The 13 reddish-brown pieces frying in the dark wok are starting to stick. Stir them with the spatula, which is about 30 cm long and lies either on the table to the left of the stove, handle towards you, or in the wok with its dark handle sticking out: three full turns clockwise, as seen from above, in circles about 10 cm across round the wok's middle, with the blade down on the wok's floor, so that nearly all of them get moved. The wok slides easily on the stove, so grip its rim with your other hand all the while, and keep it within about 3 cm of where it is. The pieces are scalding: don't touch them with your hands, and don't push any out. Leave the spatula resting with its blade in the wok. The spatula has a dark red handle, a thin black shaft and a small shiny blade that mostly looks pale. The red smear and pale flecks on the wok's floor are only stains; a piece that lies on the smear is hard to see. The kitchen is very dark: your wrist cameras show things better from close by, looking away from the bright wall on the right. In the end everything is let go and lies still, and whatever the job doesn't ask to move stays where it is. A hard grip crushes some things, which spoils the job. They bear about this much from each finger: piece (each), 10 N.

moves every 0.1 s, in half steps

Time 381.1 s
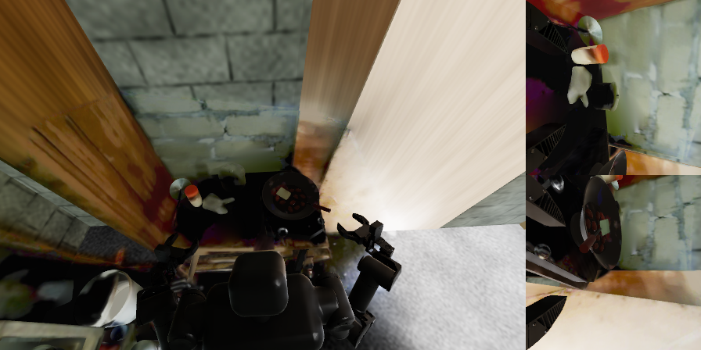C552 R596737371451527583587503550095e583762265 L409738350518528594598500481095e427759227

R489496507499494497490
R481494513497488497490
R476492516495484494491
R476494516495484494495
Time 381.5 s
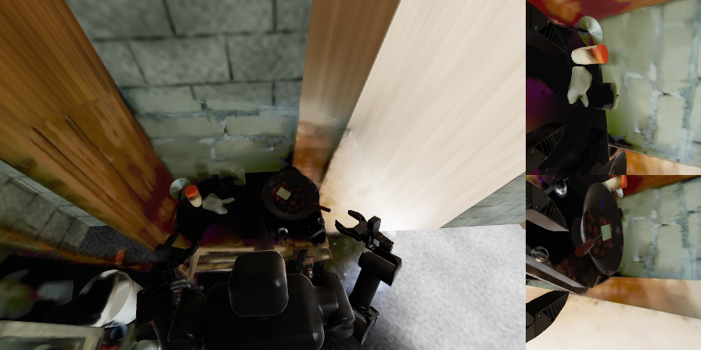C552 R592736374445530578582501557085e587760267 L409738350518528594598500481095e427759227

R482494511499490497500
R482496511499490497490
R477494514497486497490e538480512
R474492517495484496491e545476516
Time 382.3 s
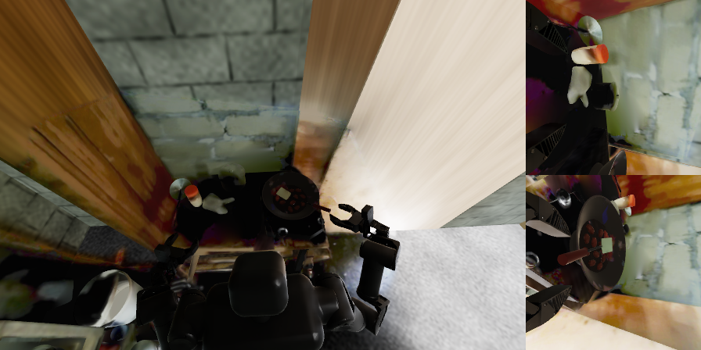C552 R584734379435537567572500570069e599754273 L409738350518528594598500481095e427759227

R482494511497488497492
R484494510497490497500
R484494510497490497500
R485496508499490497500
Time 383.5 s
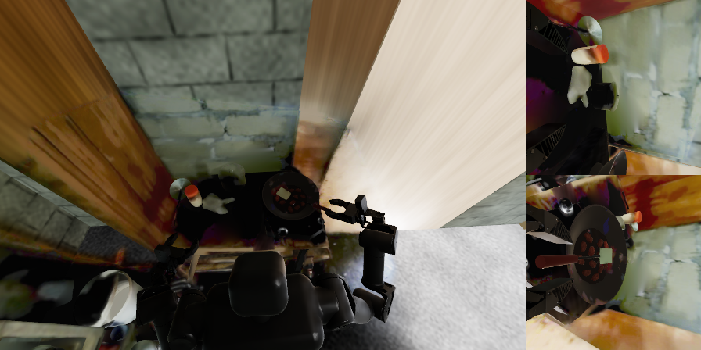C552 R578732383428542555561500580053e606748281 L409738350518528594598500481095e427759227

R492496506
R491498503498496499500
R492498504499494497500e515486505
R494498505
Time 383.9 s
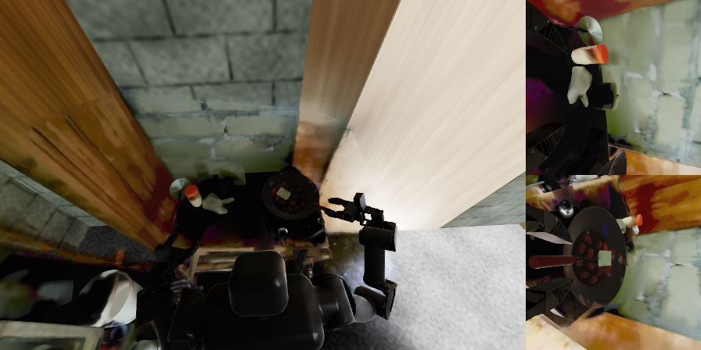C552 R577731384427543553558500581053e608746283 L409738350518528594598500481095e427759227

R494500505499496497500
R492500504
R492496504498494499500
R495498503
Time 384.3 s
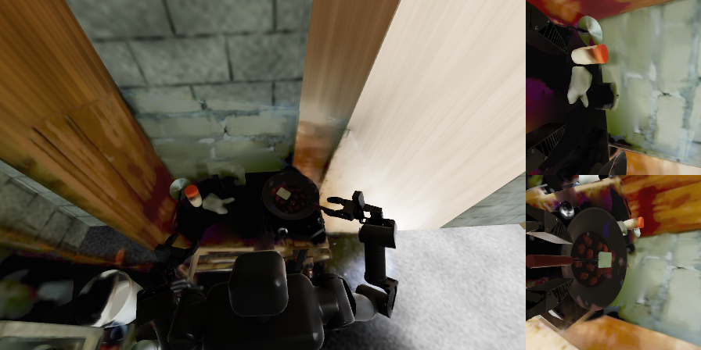C552 R575731385426544550556500583053e609745284 L409738350518528594598500481095e427759227

hold
hold
hold
L524500510503510511500
L549500519506522523500
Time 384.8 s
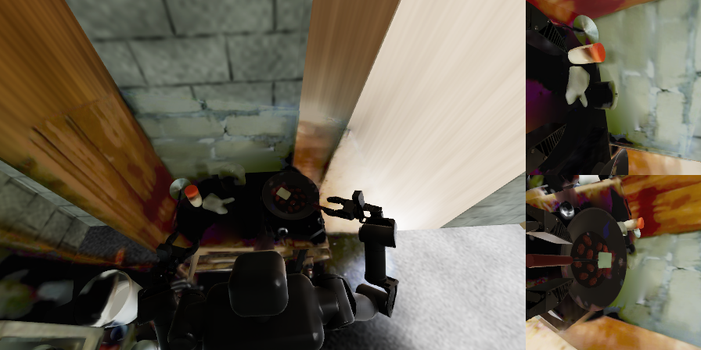C552 R575731385425545550555500583053e609745285 L412737352521527594597507477095e424757226

L564508522507528525493
L562510521507526525493e437460474
L563510519505526525490e431462487
L563510519504528526493
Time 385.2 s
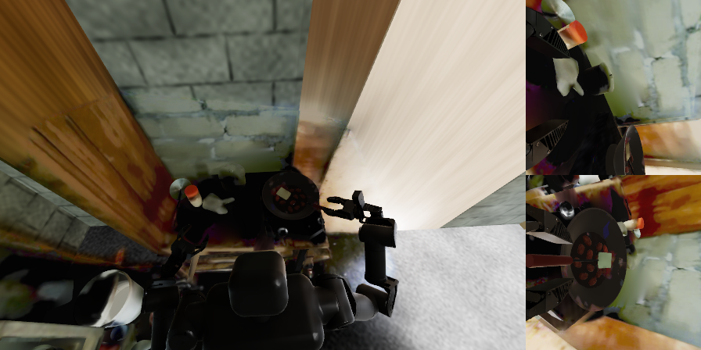C552 R575731385425545550555500583053e609745285 L424737357533527591588527460086e412751223

L561508521505526525492
L561508521505526525495
L561504521507526525493
L562504521506528527495
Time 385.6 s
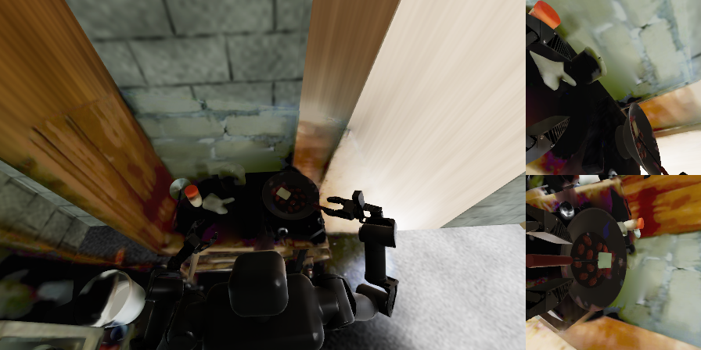C552 R575731385425545550555500583053e609745285 L437738361544530585572545447079e400746229

L562504523506528527493
L560502523509526526495
L558502522509526526493
L558502522507526525495
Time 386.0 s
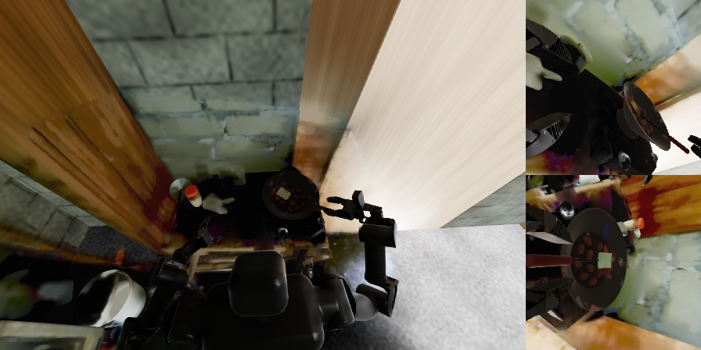C552 R575731385425545549555500583053e609745285 L449739366553535577551560438072e388740241

L557502524506526527493
L560502523508526528495
L560500523508526528493
L560500523509526526495
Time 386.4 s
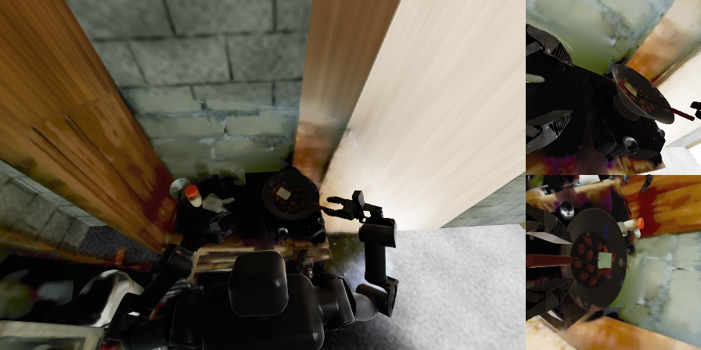C552 R575731385425545549555500583053e609745285 L461739370559542569526571434064e380734258

L557500524509526526493
L557500524508526528495
L559498527508526528493
L561496525509526526495
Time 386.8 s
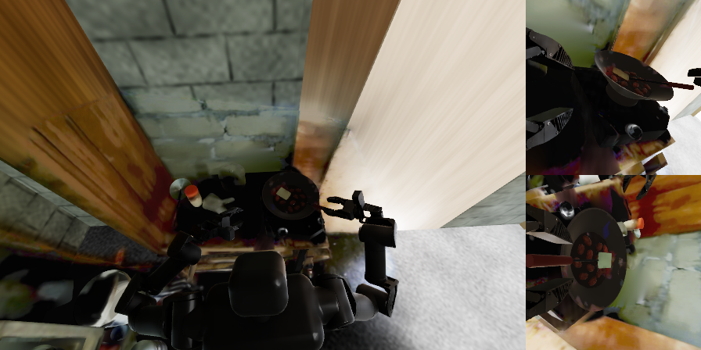C552 R575731385425545549555500583053e609745285 L473740375562551559498577436057e382733275

L559496525509526526493
L559498525509526526495
L559498527509526526493
L557498524509526526495
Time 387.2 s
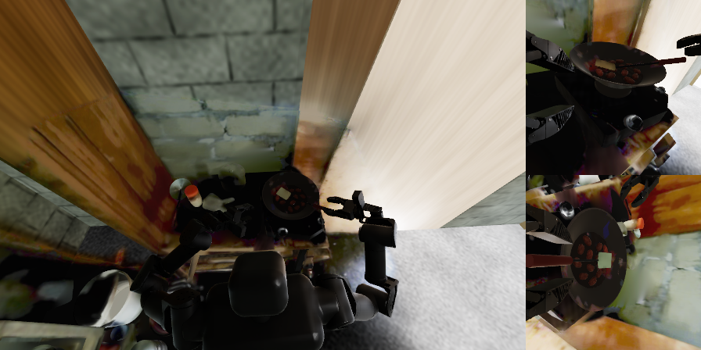C552 R575731385425545549555500583053e609745285 L485740379562560551471578444050e389733291

L551498524507522523493
L544500520507518519495
L536500518505516516500
L520500510501508509500
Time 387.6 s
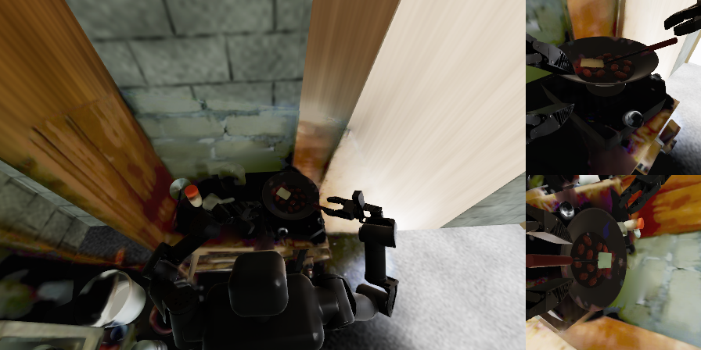C552 R575731385425545549555500583053e609745285 L494740382560566545455575452045e395731303

L514498509502506507495
L516502509503508509495
L519500508503508509500
L515500507502506507500
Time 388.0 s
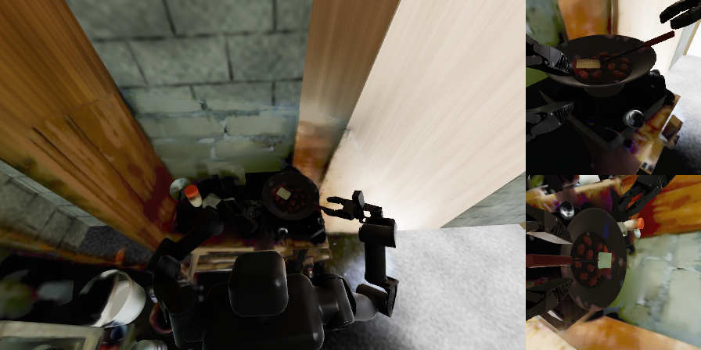C552 R575731385425545549555500583053e609745285 L497740384559568544448573456040e398730307

L513500506501506504500
L511502505500506506500
L511502505502504507500
L513500506503504505500
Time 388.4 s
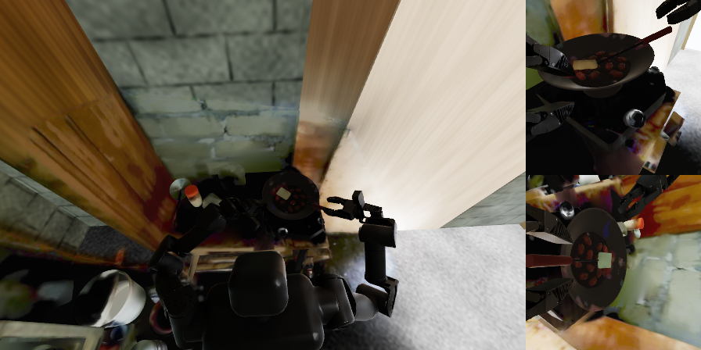C552 R575731385425545549555500583053e609745285 L499740385557570542444571458040e400728310

L508500502
hold
hold
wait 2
R497510501502502501495 L507510504500500500493
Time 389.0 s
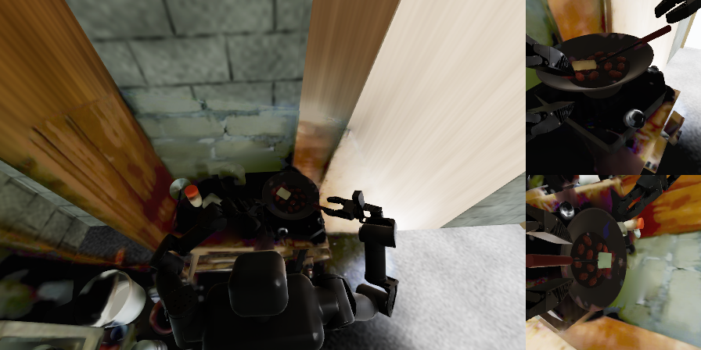C552 R575731385425544550555500583052e609745284 L500740385557570542443571459039e401728311

R497520501501502503495 L512516508500500500493
R497526501 L515518507500502500494
R499524504500502500500 L513516506
R499522502502504501500 L512516508
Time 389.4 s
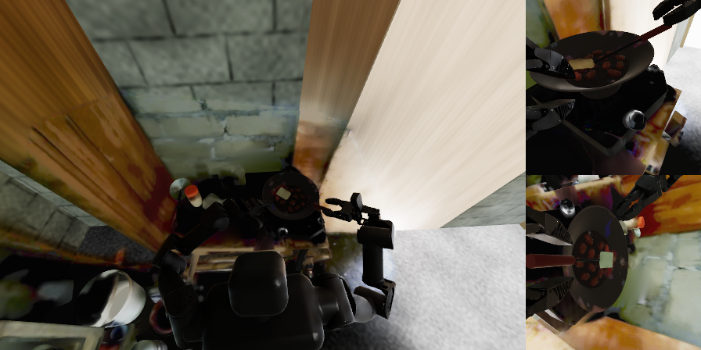C552 R574735386425543551556500583048e607747283 L503743387557570542442571460033e403729312

R499520502 L511514505
R500510500 L506510502
R499510502500500500490 L505508504500500500490
R497514501499500502490 L507508504500498500490
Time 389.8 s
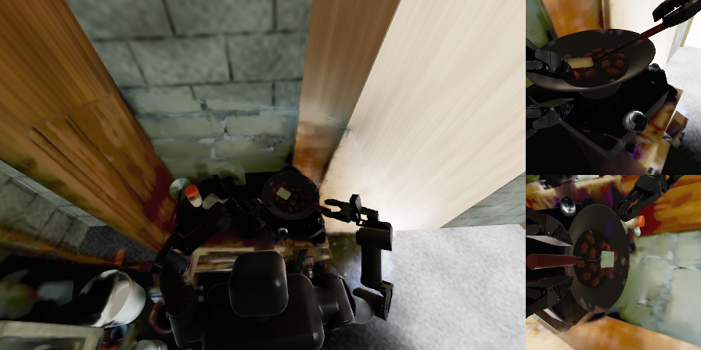C552 R574737386425542551556499583044e606748282 L504745388557570542442571459028e404730312

R497516501497502501492 L509510505500500500493
R499514502 L509510505
R499512502 L505508506
R497512501 L505506504
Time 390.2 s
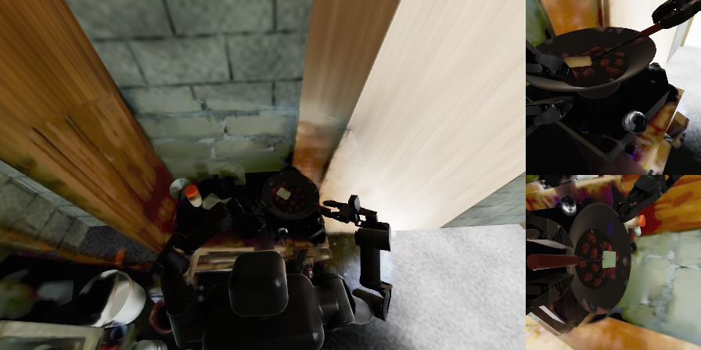C552 R573739386425542551557500582039e605749281 L505747389557571542442571459023e405730313

R499512502 L505506504
R499512502 L505506504
R499512502 L505506504
R499512502 L505506504
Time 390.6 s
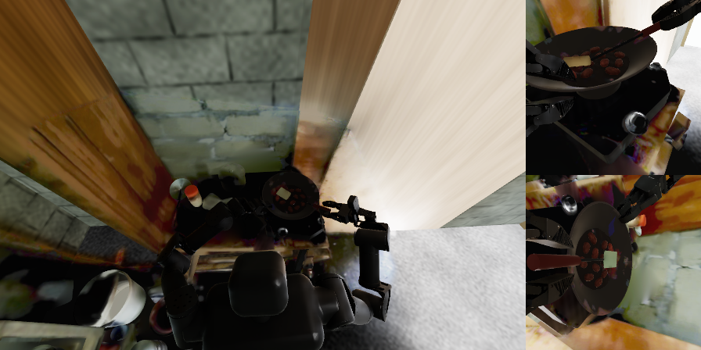C552 R573741386425542551557500582039e604750281 L506748389557571542442571459023e406731313

R499510502 L505506504
R499510502 L505506504
R499512502 L505506504
R499510502 L506506502
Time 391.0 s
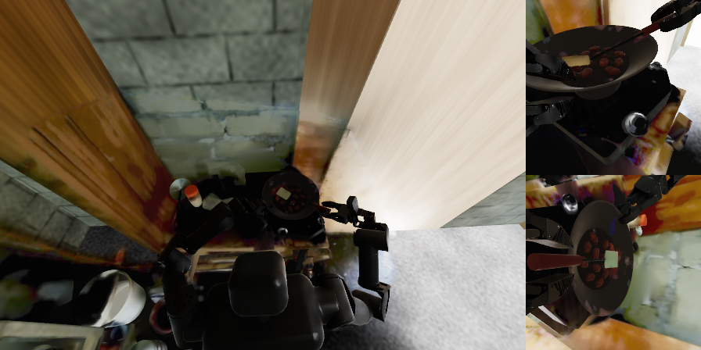C552 R573742387425542551557500582039e604750280 L507749390557571542442571459023e407731313

R499508502500500500462 L504506501500500500477
R499508502500500500462 L505506504500500500477
R500506500500502500473 L503504503500498500485
R500504500500502500484 L503502499500500500495
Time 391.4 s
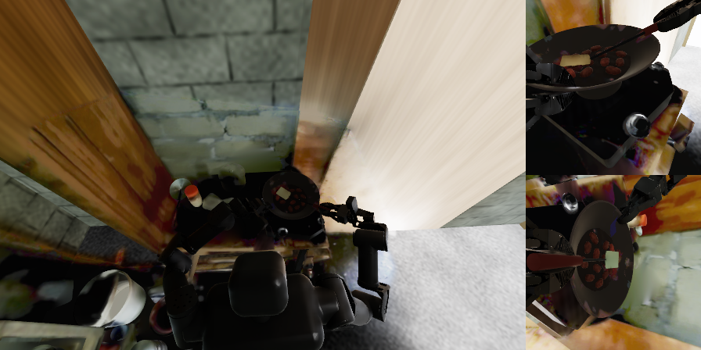C552 R572743387425542551557500582018e603750280 L508750391557571542443571459006e408731314

R502504501500502500484 L503502497500502500496
R503504499500500500484 L503502497
R503504499 L504502495
R502504501 L504500495
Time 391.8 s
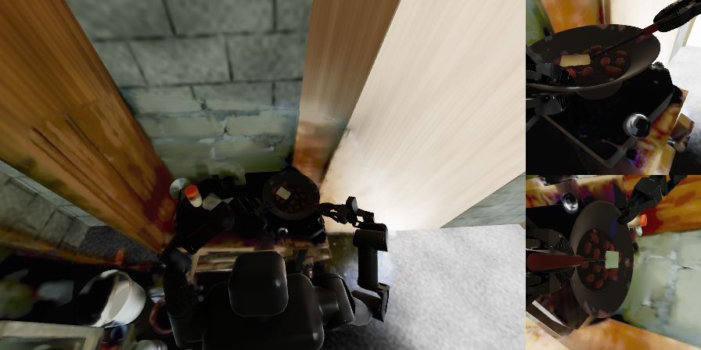C552 R572743387425542552556499583018e604750280 L508750391557570542443571459006e408731314

R502504501 L504500495
R502504501 L503502497
L503502497
L503500497
L503502497
L503502497
hold
R502490501497502497490
R501478498496500492490
R498468499499498489490
R494462498499496491490
